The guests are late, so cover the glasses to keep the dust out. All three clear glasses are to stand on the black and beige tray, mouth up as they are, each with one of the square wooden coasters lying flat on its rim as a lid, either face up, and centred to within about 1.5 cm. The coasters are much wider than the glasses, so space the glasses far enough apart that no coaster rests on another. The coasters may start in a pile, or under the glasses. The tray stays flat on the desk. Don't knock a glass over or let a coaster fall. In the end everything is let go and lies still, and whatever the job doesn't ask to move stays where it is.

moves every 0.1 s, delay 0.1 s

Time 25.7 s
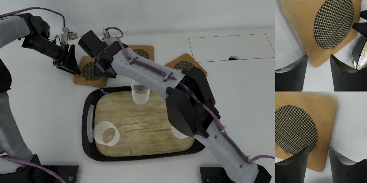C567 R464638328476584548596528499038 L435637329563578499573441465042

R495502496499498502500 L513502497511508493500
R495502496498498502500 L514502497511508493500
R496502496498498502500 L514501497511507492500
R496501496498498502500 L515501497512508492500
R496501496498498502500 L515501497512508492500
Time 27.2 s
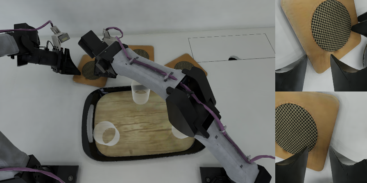C567 R464638328476584549596528499038 L435636330567568529571451450042

R497501496498498502500 L514497493495489494500
R497501496498498502500 L514497492494488494500
R497502496 L513497492494488495500
R497501496 L513497492493488495500
R497502496 L513496492490489494500
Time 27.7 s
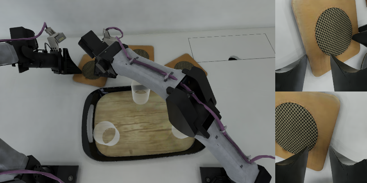C567 R464638328476584549596528499038 L435636331563566541577450461042

R497501496498498502500 L513495493488490493500
R497502496498498502500 L513494494482492491500
R497503496498498501500 L513493495478495489500
R496503496498498501500 L513492500479498485500
R496503497498498502500 L514490505482500482500
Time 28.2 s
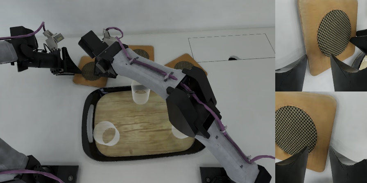C567 R464638328476584549596528499038 L435636329561571536579441482043

R496503497498498502500 L514489505487501480500
R496504497498498502500 L515489504491502479500
R496504497 L515489504494503478500
R496504497498498501500 L516489503496504477500
R495504497498498501500 L516489503498505477500
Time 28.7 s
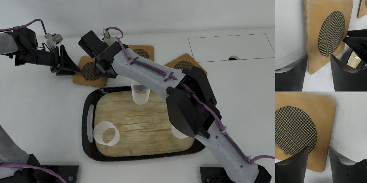C567 R464638328476584549596528499038 L435636330573564524566425496043

R495504497498498501500 L513489504499505478500
R495504497498498502500 L506489508502504481500
R495505497498498502500 L502489511504503484500
R495505497498498501500 L501489511505503487500
R495505497498498501500 L500489512506502490500
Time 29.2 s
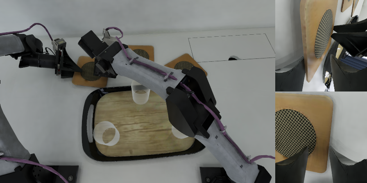C567 R464638329476584549596528499038 L439635328587546515546411504043

R495505497498498502500 L500489511508501493500
R496505497498498501500 L499489511508501496500
R497505496 L499490510507500497500
R498505496 L499491510506500498500
R499505496 L499492509506500499500
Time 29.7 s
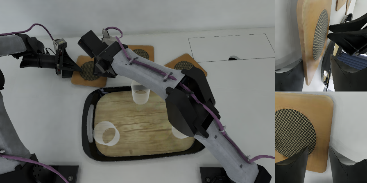C567 R463638329475583549596530499038 L439634329590540514540408502043

R499505497 L499493508505500499500
R499505496 L499495505503500500500
R499505496 L499497503
R500505497
R499505497
